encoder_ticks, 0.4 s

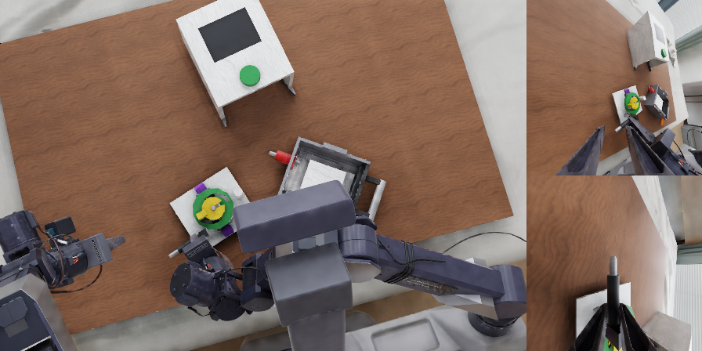R joints 74 145 -87 -17 -55 -64, 232 143 89, 67 20 -72, 69 21 70, 12. L joints 14 83 -41 18 -45 9, 265 274 189, 18 -60 -78, -2 -80 60, 26. Camera 136 39 1342, 15 -4 -99, -28 -96 0
2890,3695,1060,1857,1423,1316,12,2203,2995,1581,2254,1538,2146,26

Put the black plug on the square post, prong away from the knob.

2887,3702,1055,1860,1422,1321,0,2203,2995,1581,2254,1538,2146,26
